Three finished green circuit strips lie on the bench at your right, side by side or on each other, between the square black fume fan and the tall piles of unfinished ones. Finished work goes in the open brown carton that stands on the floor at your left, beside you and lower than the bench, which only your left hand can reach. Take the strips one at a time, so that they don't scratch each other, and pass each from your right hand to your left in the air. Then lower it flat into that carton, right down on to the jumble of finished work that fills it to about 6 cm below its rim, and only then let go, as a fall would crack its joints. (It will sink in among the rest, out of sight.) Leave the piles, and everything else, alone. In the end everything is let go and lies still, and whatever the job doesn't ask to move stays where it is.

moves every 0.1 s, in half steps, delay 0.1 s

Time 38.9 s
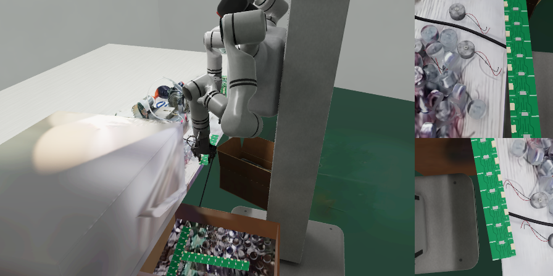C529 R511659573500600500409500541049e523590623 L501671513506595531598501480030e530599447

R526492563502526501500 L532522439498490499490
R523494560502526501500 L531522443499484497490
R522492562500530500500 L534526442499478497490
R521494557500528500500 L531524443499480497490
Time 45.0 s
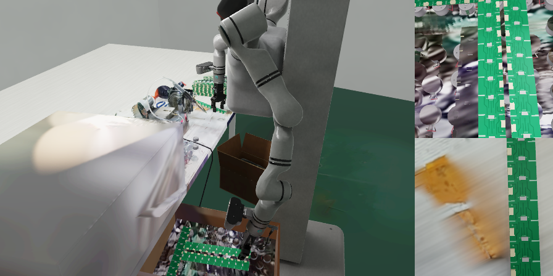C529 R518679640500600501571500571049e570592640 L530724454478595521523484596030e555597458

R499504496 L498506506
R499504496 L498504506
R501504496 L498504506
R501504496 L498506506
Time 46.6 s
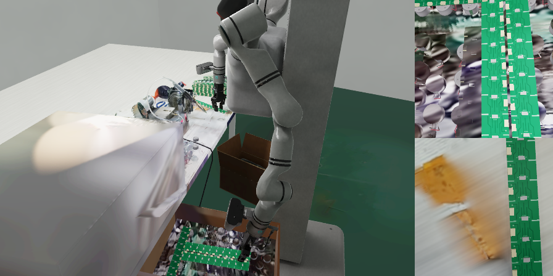C529 R518679641500600501570499571031e570592640 L530724453478595520522485596038e554598458

R498502493500500500470 L498506512
R498502493498500499470 L498506512
R501488490 L498484514497506503500
R507474485 L498464518494512504500
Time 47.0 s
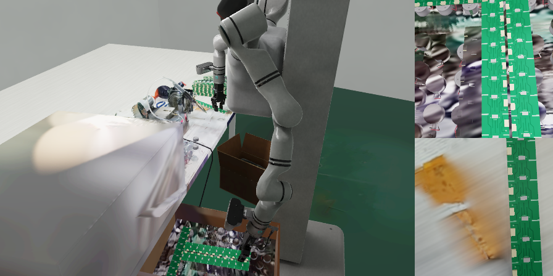C529 R518678639500600500570500571031e571591640 L529723455477595519524486596038e557595458

R520466490500490500490 L506444513492516506500
R532468493502480501490 L515432499485518506500
R524480497502486501490 L513456498491510503500
R530490499501480498490 L511458504492514504500
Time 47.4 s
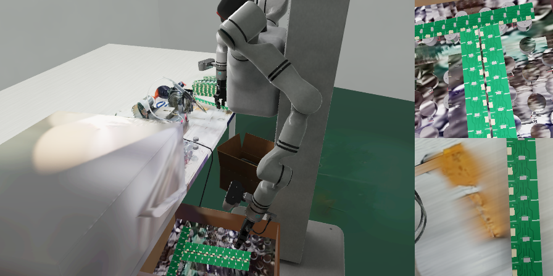C529 R522672637499600500564501577031e575589641 L529712457475595517534493594038e568586459

R537492495501468498490 L500444513490520505500
R544492495501464498490 L498444525492524504500
R544492495502464501490 L498452525492528504500
R544492495502464501490 L490462532495528503520
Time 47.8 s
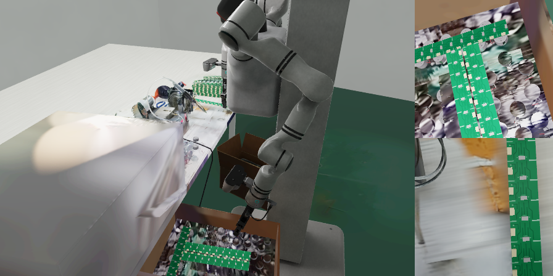C529 R528671636500600500545501589031e580586642 L527703462473595516547498588038e573579458

R546492496501464498490 L488472538498526499520
R544492495501464498490 L485476539498528499513
R542492495503464499490 L486476542498528499500
R538492493502464501490 L485476541500528500500
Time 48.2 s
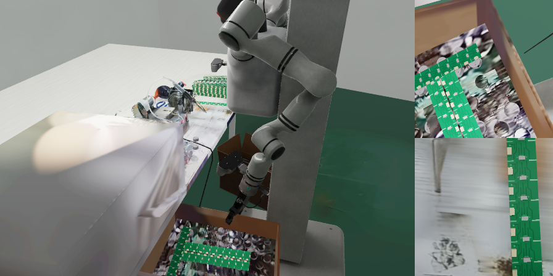C529 R537670633500600500515500599031e588580643 L523696471477595520565500576058e574576457

R533492496500464500490 L482474543500528500500
R524494497501464498490 L480474542501526498500
R514496496503464499490e508490501 L480476542500526500500
R505496497502462501490e504494501 L478476543500528500500
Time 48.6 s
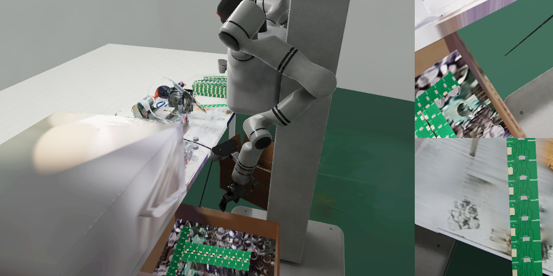C529 R542668632500600500488500599031e592575643 L519691479481595524579500561058e574577458

R504498495500464500490 L481476546500526500500
R500498494500464500490 L477476545500526500500
R497496495500462500490 L481476544500526500500
R497496497502462501490 L477474545502528501500
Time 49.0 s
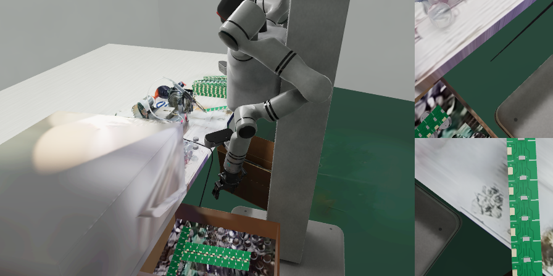C529 R542668631500600500461500592031e592573644 L515685488486595527589500545058e571581457

R499496497502464501490 L479476546502528501500
R494496492500462500490 L477476545500528500500
R491496489500462500490 L481476546500526500500
R479496474502462501490 L476474547502528501500
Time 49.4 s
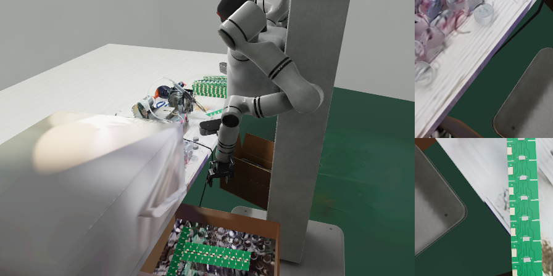C529 R542668629500600500440500580031e589572646 L512681496491595529596500529058e565586455

R470498463502462501490 L477474545500528500500
R456498448499462502490 L473476546499526502500
R453498443499464502490 L474478548502526501500
R463498459499476502490e454538493 L483486534502518501500
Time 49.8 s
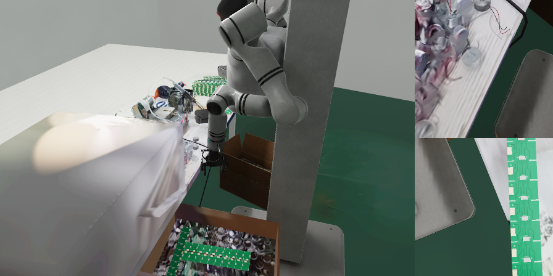C529 R535668620501600500419500559031e579577648 L507676506498595530600500508058e554594454

R466498457499478502490e451540488 L481486532502516501500
R462498448502474501490 L483484534500518500500
R459496445499474502490 L478482537502516501500
R460496443499480502490 L480484536502516501500e434524502
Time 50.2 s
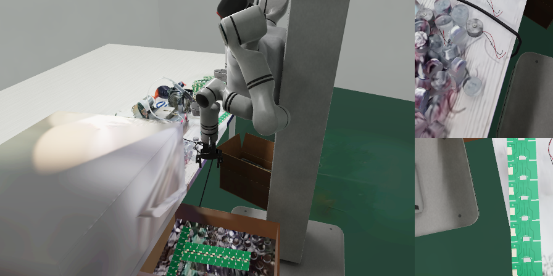C529 R529667612500600500412500547031e568584646 L504673511501595530600500498058e544600454

R465498440500484500490 L480486536500518500500e427522504
R462498431499482502490 L481486534500520500500
R474498458499490502490 L486490523500512500500
R477498455499494502490 L489490522500510500500
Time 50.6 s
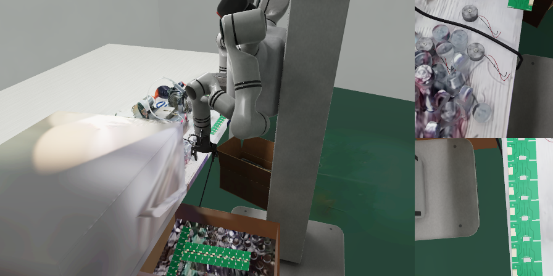C529 R522667599500600500406500535031e553591640 L499670518504595530599500485058e530604456

R474498445502494501490 L488490525501512498500
R465496426499490502490 L483488532503514499500e438506509
R477496455499494502490 L491492522502510501500e454500500
R479496455500494500490 L492494512500508500500
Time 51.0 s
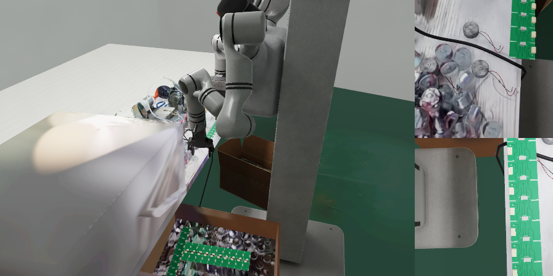C529 R517667588500600500405500532031e543596632 L497668523507595530597500477058e522606458

R475498448 L492494512498508499500
R470496425497494501490e448518439 L488494517500508500500
R482498452497494501490 L495496515501506498500
R483498456 L500498506
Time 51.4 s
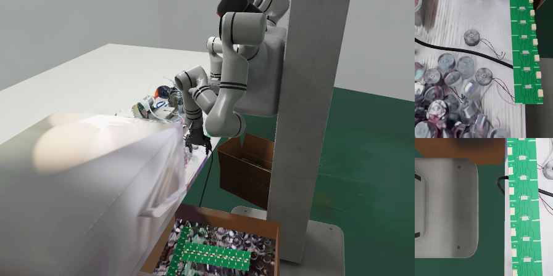C529 R513667579500600500404500529031e535598624 L495667524508595529596500473058e517606459

R478498457 L503498503e490494491
R479496449 Le492494487
R483498461501498503490e460486474
R488498473e463482486
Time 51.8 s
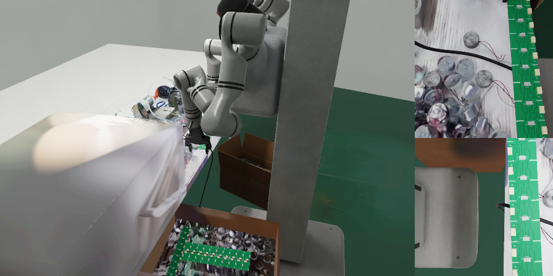C529 R510667570500600500404500529031e529598617 L495667525509595529596500472058e514606459

R490498480
R491500482
R494498481
R493498483e477484494
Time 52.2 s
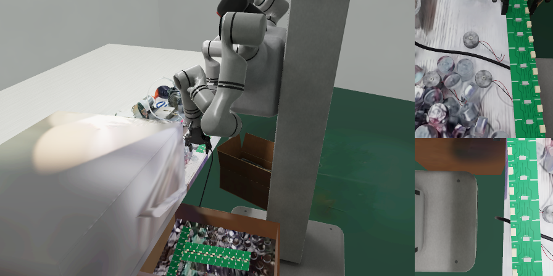C529 R508667567500600501404499528031e525596615 L495667525509595529596499472058e514606459

R494498487e475480500
R492498493
R494500494 Le495494490
R495500490 Le495494490
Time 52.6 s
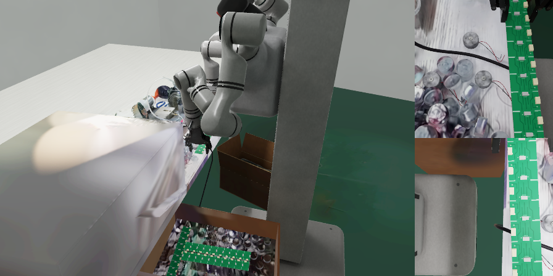C529 R507667564500600501404499528031e521594613 L496667525509595529596499473058e514605458

R497498491e481484500
R497498495e484484503
R497498503
hold
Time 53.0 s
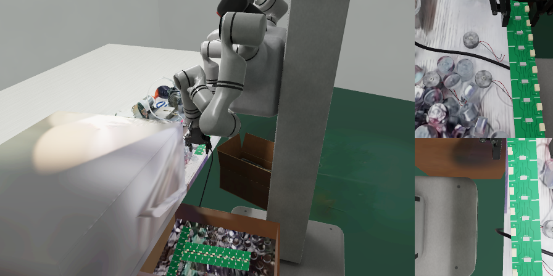C529 R507666563500600500404500528031e519592613 L495667525509595529596499472058e513605458

hold
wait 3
L500500500500500500460
L500500500500500500460
L500500500500500500460
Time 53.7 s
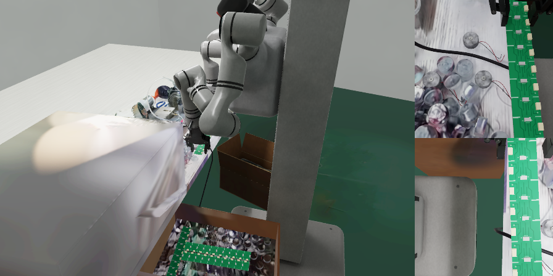C529 R507666563499600501404499528031e519592613 L496667525509595529596499472030e513605458

L498500499501500503471
L498500499502500501471
L498500499500500500471
R500500500499500497514
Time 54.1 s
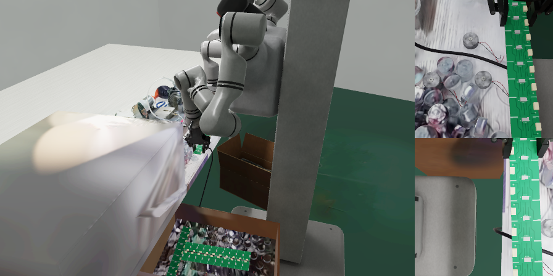C529 R507666563499600501404499528030e519592613 L495667525509595530596500472031e513605457

R500502500501500498512
R500500500500500500510
hold
hold
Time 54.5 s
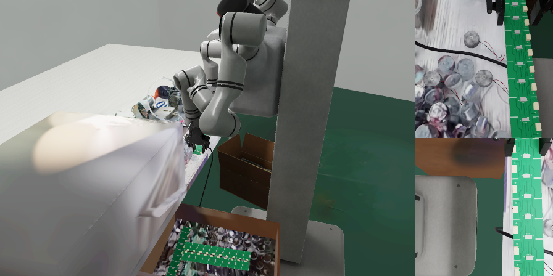C529 R507666563500600500404500528041e519592613 L495667525509595529596500472031e513605457

hold
hold
R502476507500500500509 L511506485500496500490
R503452516500500500509 L521514469
R507458523500500500506 L530522447498492499490
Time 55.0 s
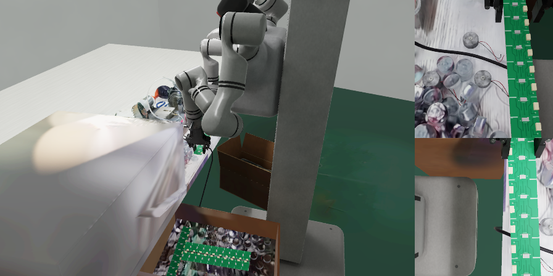C529 R507663564500600500404500528046e519591614 L497668524508595530596500473031e517604456

R508472528 L532524439498488499490
R508482528e495480528 L534524440498488499490
R503490516e492480518 L534524440498486499490
R500496506 L535526438498484499490
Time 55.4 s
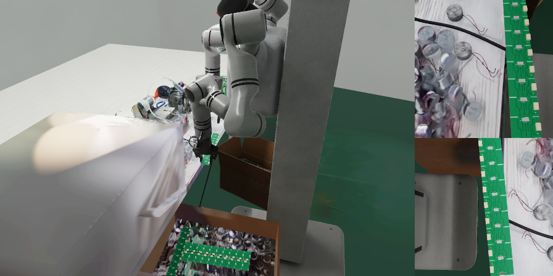C529 R508657569500600500404500529049e518588618 L503673512505595531598501481031e532598447

L538528435498482499490
L527518456498488499490
L527520454497482497490
L529524449500476500490
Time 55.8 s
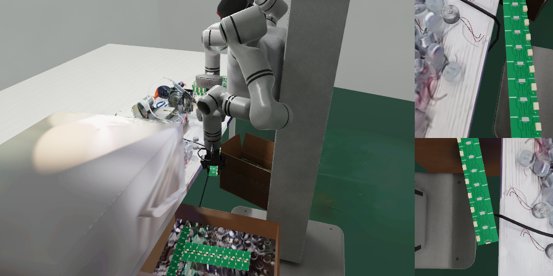C529 R508657569500600500404500528049e518587619 L508676504502595531600501491031e545590443

L536526442497476497490
L535526444499472497490
Re492490504 L532528445500468500490
Re492488504 L534524448497474497490
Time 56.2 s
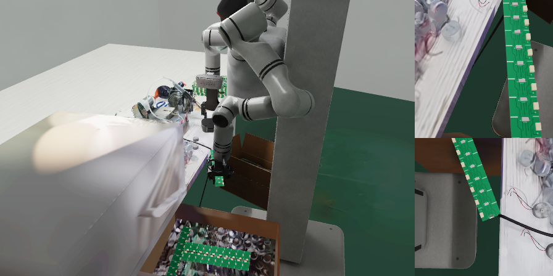C529 R509657569500600500404500528049e517587619 L515683492496595531599501512030e558581443

L530520453499474497490
L530524447500468500490
L529520457498476499490
L525518462498474499490
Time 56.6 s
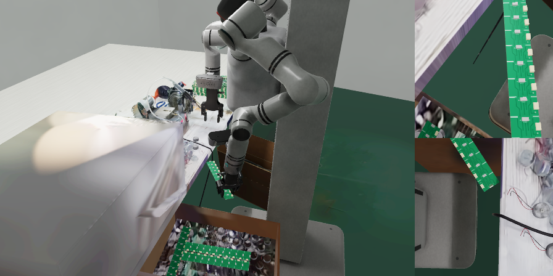C529 R508657569500600500404500528049e517586619 L520687483491595529595500530030e565574444

L526522458500466500490
L538526447501460498490
L534524448501460498490
L531522451501462498490
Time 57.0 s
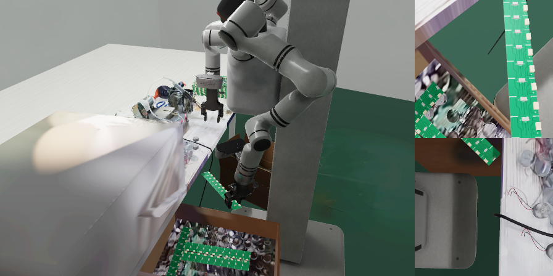C529 R508657569500600500404500528049e517586619 L525691475484595527586500550031e569570445

L526522458501462496490
L519518466502460494490
L512514477504462495490
L508512488506462494490e496504499
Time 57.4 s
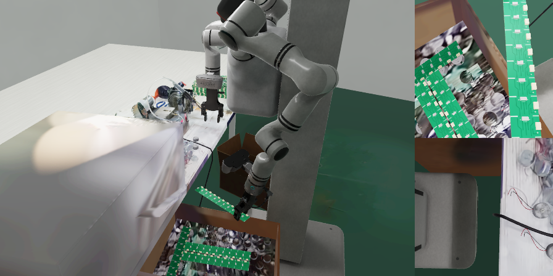C529 R508657569500600500404500528049e517586619 L529695467480595523569498572031e569569445

Re493490502 L508512490507462492490
Re493490502 L503512490506464494490
L506512489508464494490
L507512492509462492490
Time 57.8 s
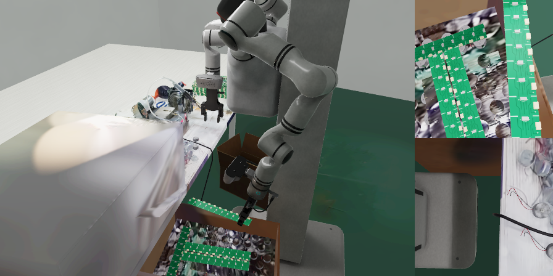C529 R508657569500600500404500528049e516585620 L531698464478595522545490589030e569571446

L507514492507460492490
L504540495506474496490
L501564496503484497490
L496564507505484497490
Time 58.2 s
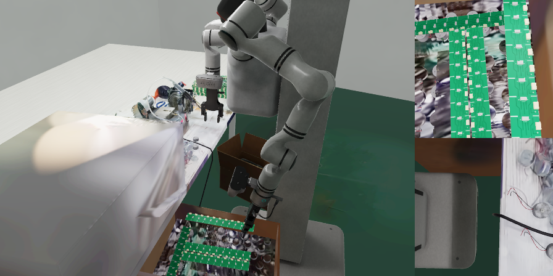C529 R508657569500600500404500528049e516585620 L534706461479596520526486596030e569577450

L490554511504492501490e485558539
L493544508e486548536
L494536513
L493528508
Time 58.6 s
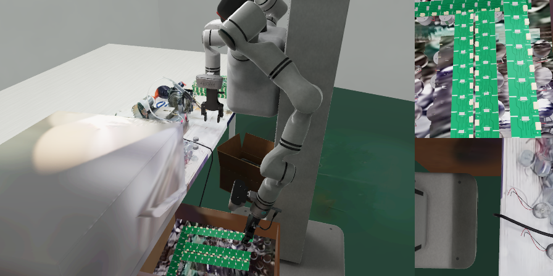C529 R508657569500600500404500528049e516584620 L533715462478596520523485596030e566586457

L494522504
L496518505
L496514505
L494512504
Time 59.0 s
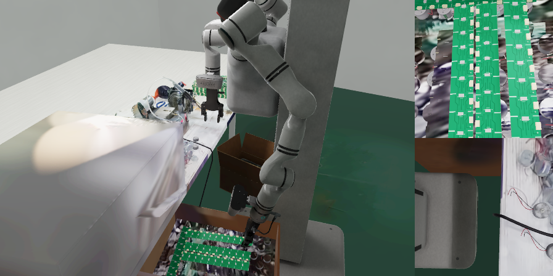C529 R508657569500600500404500528049e516584620 L533719462478595520523485596030e564591459

L495510503
L497510503
L497510503
L497510503
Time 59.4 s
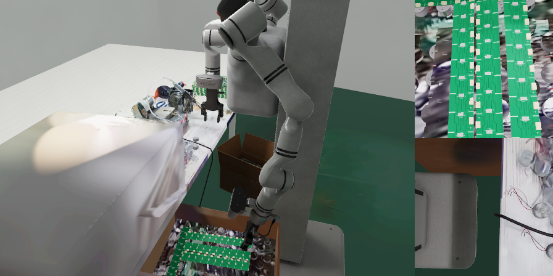C529 R508657569500600500404500528049e516584620 L533721462478595520523485596030e562593460

L495508503
L495506503
L495506503
L495506503
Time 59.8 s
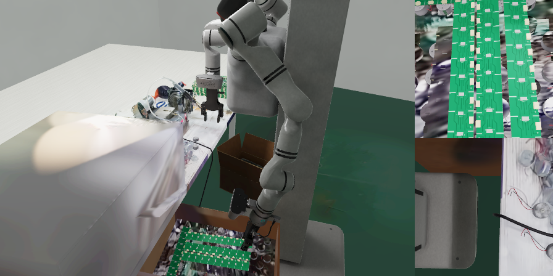C529 R508657569500600500404500528049e516584620 L533721462478595521522484596030e562593460

L495506503
L495506503
L495506503
L495506503
L495506503
L495506503
L495506503
L495506503
L495506503
L495506503500500500514
L495506503500500500510
L495506503500500500508
L497506510
L497506510
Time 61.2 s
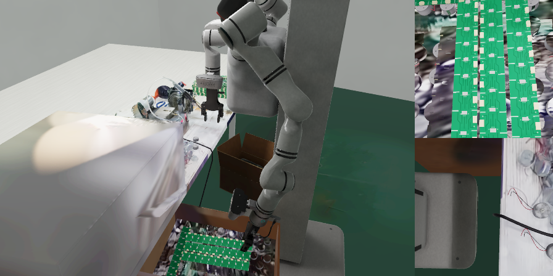C529 R508657569500600500404500528049e516584620 L533721461477595520522485596038e563592460

L497506510
L497482510
L497458510
L502432501
L511422485
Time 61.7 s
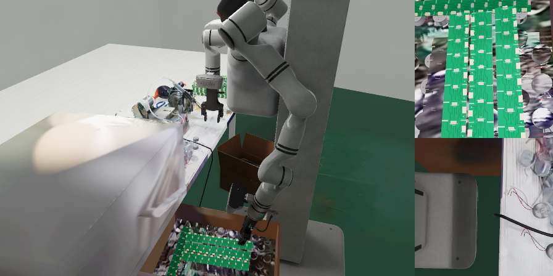C529 R508657569500600500404500528049e516584620 L531714464477595522521483596039e566586456

L511418487
L511418487
L510430489
L509444490
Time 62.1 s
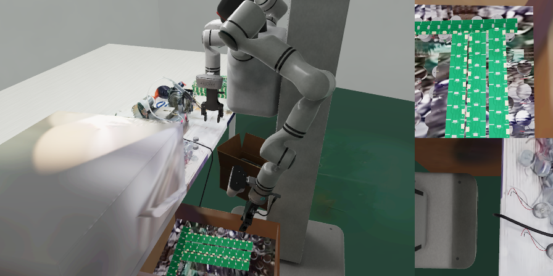C529 R508657569500600500404500528049e516584620 L531698464477595521521484596039e571572449

L507470492e509472497
L506490494e508492507
hold
L501500503
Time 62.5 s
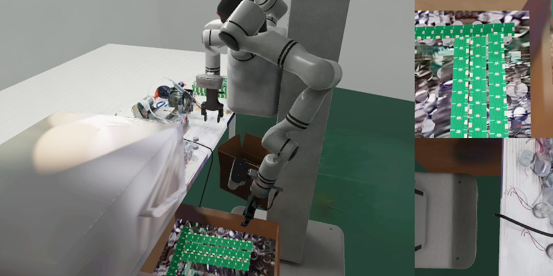C529 R508657569500600500404500528049e516584620 L532694462477595520522485596039e572567448

hold
hold
hold
hold
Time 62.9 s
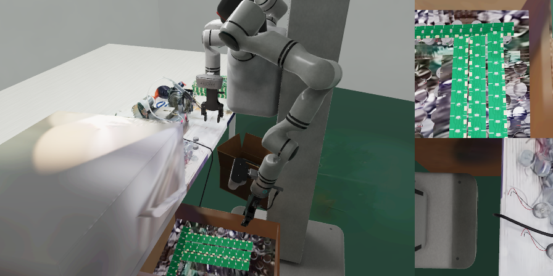C529 R508657569500600500404500528049e516584620 L532694463478595521522484596039e572567448

hold
hold
hold
hold
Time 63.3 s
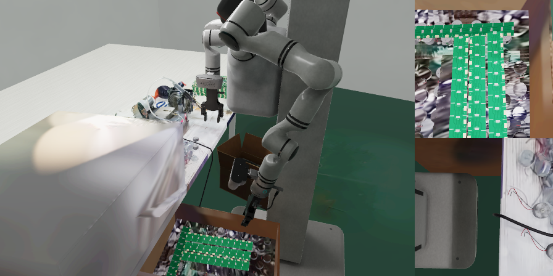C529 R508657569500600500404500528049e516584620 L532694463478595521522484596039e572567448

hold
hold
hold
hold
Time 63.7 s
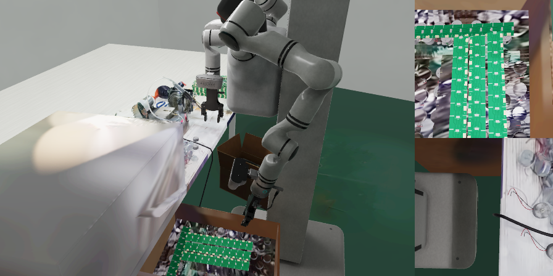C529 R508657569500600500404500528049e516584620 L532694463478595521522484596039e572567448

done
